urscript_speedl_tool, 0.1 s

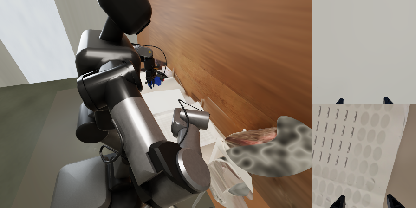R 148 616 471, 11 91 41, 49 30 -81, 38. L -34 629 1005, 14 97 -22, -44 -14 -89, 35. Camera 752, 0 63 78, 100 0 0

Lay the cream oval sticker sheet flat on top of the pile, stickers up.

speedl(in_tool([0.010, -0.003, 0.009, -0.01, 0.00, 0.02]), a=5) # right
rq_move(156) # right
speedl(in_tool([-0.015, -0.005, 0.003, 0.00, 0.00, 0.00]), a=5) # left
rq_move(168) # left
